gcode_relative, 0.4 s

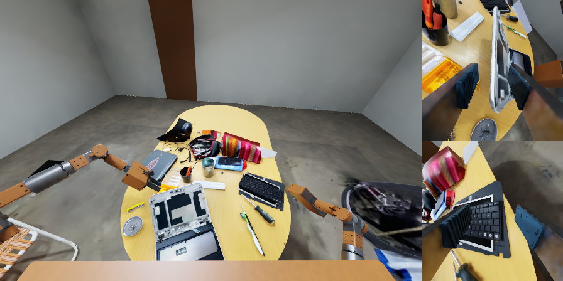R 501 -464 84, 72 10 -69, -42 -73 -54, 58. L 469 255 194, -9 -72 -69, -85 -30 43, 38. Base. Camera 55 -1 820, 78 -1 -63, 0 -100 1

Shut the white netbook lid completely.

T1 G91 G1 X0.0 Y0.0 Z0.0 A0.0 B0.0 C0.0 S58.0
T2 G91 G1 X-11.4 Y-4.0 Z-18.5 A0.0 B0.7 C0.2 S38.0
